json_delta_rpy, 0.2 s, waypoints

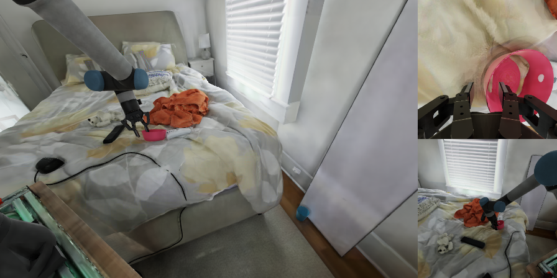R 497 289 45, -15 -38 -91, 79 -60 11, 36. Camera 126 -375 452, 66 48 -58, 53 -84 -8

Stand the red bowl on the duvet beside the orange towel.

{"arm": {"position": {"x": 0.8, "y": -2.6, "z": -6.8}, "rotation": {"roll": -0.2, "pitch": 0.1, "yaw": -0.1}, "grip": 0.00}}
